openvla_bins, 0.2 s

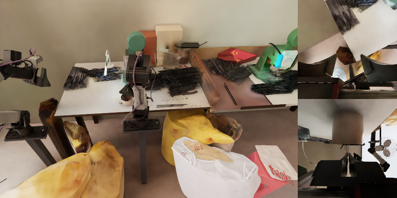R -168 -42 1115, -70 44 56, -17 66 -73, 3. L -609 -96 1028, 30 0 95, 92 27 -29, 87. Camera 818, 0 -73 -68

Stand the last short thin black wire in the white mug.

128 128 128 128 128 128 45 128 128 128 128 128 128 254
